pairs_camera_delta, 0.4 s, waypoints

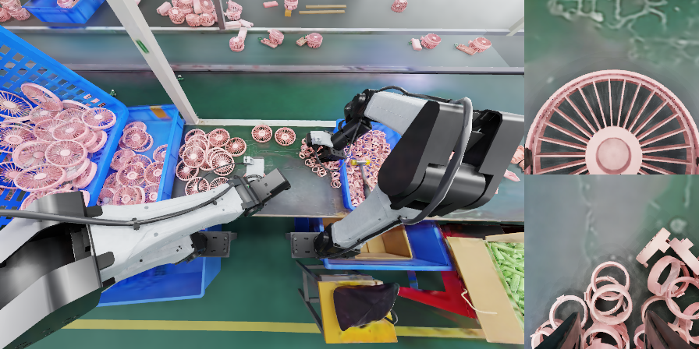R 213 -66 567, -39 43 81, -3 -89 45, 38. L -27 26 549, -3 -21 98, 100 -2 3, 88. Camera 554, 0 -35 -94

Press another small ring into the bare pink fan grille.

R: position x=-4 y=+6 z=+13 rotation rx=+0.0 ry=-0.5 rz=+0.2 grip=+1 | L: position x=+1 y=+4 z=+10 rotation rx=-0.1 ry=+0.1 rz=-0.3 grip=-40
